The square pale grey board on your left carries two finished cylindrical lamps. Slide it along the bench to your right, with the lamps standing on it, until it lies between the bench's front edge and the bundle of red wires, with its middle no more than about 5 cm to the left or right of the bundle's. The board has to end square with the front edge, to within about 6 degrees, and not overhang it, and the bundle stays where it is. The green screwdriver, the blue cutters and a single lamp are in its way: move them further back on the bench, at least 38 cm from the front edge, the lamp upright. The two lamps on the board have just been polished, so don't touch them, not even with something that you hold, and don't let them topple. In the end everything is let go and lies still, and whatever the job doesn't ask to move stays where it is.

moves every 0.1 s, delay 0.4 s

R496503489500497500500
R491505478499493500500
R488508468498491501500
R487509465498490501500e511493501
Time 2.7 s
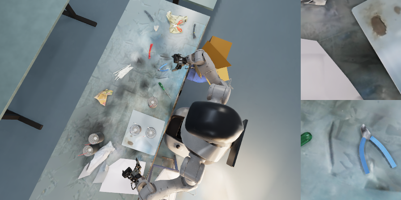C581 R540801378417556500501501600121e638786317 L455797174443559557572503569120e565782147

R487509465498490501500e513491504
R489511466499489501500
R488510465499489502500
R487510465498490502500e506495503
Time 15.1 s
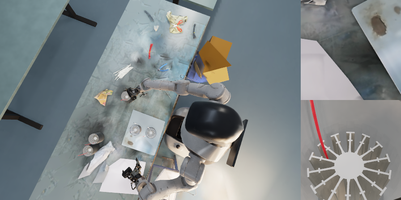C581 R436830309415529456454500589119e560777320 L455797174443559557572503569120e565782147

R498495498
R498495498
R497495498
R497495498
R497494497
R498494497
R498494497
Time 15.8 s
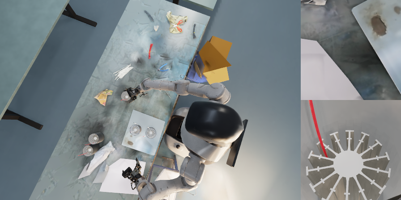C581 R436831309415529456454500589119e560777320 L455797174443559557572503569120e565782147

R498495497
R498496498
R498495498
R511493505
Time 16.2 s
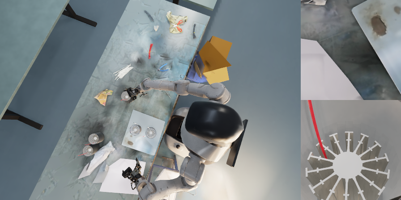C581 R436830309415528456454500589119e560777320 L455797174443559557572503569120e565782147

R524490511
R522493511
R523493511
R527489511
R532491517
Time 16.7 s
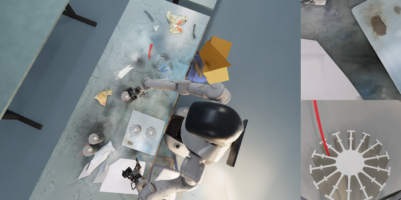C581 R439829310415529456454500589119e564779321 L455797174443559557572503569120e565782147

R523494511
R523494510
R528493511
R534495516
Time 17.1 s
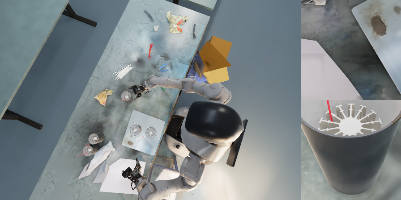C581 R449827315415528456454500589119e577785326 L455797174443559557572503569120e565782147

R524496511
R518498507507497499500
R517497505514494497500
R518497506517493496492e515487522
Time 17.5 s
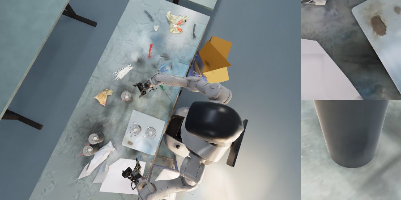C581 R460826320415528456454500589119e588787330 L455797174443559557572503569120e565782147

R518497505517492496492e514486523
R519499505518491496490
R518497506518490497494
R518498505516489496492
